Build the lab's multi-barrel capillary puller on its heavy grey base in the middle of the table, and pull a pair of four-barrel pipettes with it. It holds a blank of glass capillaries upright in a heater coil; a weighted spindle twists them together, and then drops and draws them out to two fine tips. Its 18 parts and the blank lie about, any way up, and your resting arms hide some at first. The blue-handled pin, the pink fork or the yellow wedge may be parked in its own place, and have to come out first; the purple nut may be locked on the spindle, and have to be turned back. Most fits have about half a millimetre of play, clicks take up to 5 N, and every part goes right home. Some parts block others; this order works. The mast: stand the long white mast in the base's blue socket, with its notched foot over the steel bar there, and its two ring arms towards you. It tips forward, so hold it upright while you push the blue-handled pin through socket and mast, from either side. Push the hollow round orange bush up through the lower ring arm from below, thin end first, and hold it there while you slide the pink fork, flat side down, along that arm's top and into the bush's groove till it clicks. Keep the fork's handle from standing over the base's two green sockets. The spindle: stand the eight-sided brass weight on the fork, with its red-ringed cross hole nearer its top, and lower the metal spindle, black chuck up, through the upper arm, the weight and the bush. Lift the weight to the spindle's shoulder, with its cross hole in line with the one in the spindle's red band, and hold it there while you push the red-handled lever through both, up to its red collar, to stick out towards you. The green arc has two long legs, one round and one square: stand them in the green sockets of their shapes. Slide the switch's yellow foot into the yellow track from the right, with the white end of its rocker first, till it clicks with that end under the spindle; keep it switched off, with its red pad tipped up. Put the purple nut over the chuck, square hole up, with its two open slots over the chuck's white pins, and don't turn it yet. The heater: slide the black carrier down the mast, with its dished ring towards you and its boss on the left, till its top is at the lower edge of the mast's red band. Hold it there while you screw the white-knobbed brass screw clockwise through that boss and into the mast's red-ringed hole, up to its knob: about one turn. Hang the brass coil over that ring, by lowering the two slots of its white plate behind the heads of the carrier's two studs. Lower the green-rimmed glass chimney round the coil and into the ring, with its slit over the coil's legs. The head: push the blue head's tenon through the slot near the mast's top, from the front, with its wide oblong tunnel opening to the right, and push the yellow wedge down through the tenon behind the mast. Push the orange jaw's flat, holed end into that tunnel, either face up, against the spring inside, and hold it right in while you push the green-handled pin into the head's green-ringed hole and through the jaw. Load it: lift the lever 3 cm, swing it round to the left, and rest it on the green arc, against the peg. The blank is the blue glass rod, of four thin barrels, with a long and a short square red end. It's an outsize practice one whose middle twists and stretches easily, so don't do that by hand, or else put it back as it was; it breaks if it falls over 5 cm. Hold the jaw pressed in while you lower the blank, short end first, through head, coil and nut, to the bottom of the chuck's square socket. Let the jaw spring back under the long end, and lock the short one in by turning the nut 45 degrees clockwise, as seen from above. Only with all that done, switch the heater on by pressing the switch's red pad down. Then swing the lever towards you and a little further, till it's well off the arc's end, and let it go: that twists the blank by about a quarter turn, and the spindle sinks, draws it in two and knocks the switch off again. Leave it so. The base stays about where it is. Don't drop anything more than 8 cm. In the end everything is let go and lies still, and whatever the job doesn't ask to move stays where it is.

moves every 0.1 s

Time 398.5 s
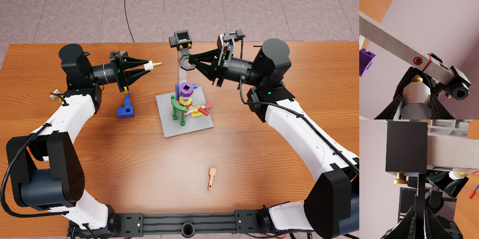C568 R506611336404499527501600508008 L479630343597501524488415552023

R500525503492500499494
R500526502491500499494
R500529502491500499494
R500500500500500500494
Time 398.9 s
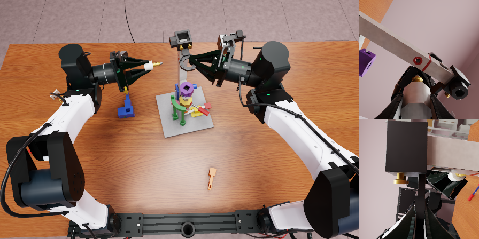C568 R506612336404498528501599512008 L479630343597501524488415552023

R500500500500500500494
hold
hold
hold
R500500500500500500494
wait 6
R501500504499502500494
R502500507499503500494
R504501510498505500494
R506503513496506500494
R504505510495504500494
